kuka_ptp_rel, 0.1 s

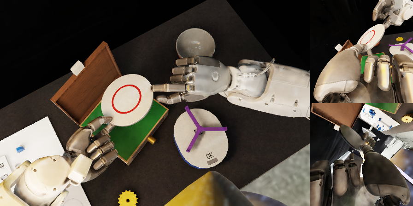R joints 55 -64 14 100 -116 -57 22, 424 -92 278, 39 86 -32, -35 -19 -92, 33, tips -45 -72 196, -41 -114 199, -22 -78 99, -2 -81 93, 16 -87 81. L joints 119 -44 -51 109 77 -2 -17, 433 26 244, 36 -92 14, -30 -26 -92, 4, tips -38 88 185, -37 104 190, -20 79 100, 0 81 94, 18 85 83. Camera 222 31 955, 26 -15 -95, -50 -86 0

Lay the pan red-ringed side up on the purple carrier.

R: PTP_REL {A1 -0.35, A2 -0.26, A3 0.41, A4 0.10, A5 0.27, A6 -0.01, A7 0.38}
R: GRIP(36.1)
L: GRIP(0.0)
